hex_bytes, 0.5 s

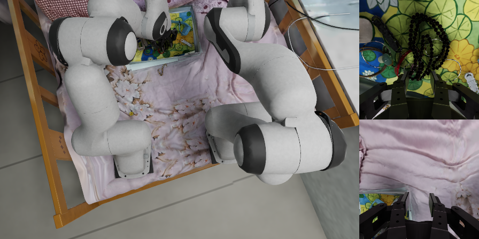R 193 940 474, 0 100 0, 10 0 -99, 34. L -65 1177 549, 9 98 -16, 88 0 47, 36. Camera 1214, 0 99 16, 100 0 0

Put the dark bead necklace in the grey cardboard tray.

8008008008008008009AB8048047FE800800800FFC
